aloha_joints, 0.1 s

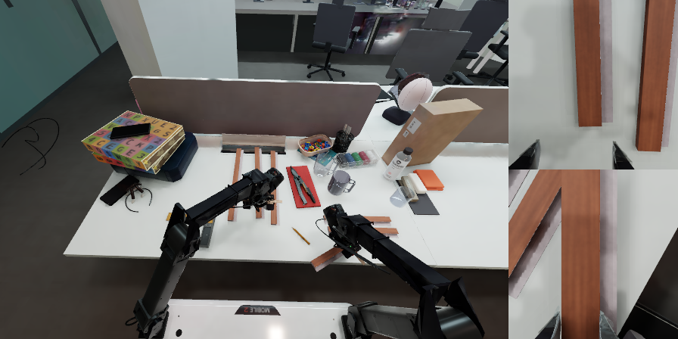R joints 13 77 44 -48 25 72, 242 -321 62, 20 -38 -90, -88 -48 1, 24. L joints -44 127 114 -63 -14 -40, 378 -5 89, 29 1 -96, -2 -100 -1, 43. Camera -59 14 813, 66 0 -76, 2 -100 2
[-0.767, 2.218, 1.990, -1.101, -0.236, -0.704, 0.49, 0.223, 1.344, 0.769, -0.838, 0.443, 1.261, 0.27]

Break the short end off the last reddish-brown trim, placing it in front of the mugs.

[-0.767, 2.207, 1.982, -1.092, -0.239, -0.695, 0.50, 0.092, 1.401, 0.818, -0.835, 0.440, 1.262, 0.09]
